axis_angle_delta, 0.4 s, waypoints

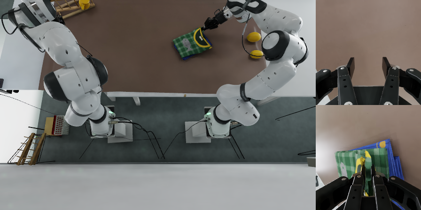R 592 -303 70, -11 70 -71, 16 -69 -70, 12. L 411 577 230, -1 0 -100, 98 -21 -1, 51. Camera -237 15 1139, 25 0 -97, 1 -100 0

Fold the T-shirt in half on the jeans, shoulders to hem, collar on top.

right position: -0.1 0.0 -0.1; rotation: -0.06 -0.05 -1.00 0.2; gripper: 0.0
left position: 0.0 0.0 0.0; gripper: 5.1
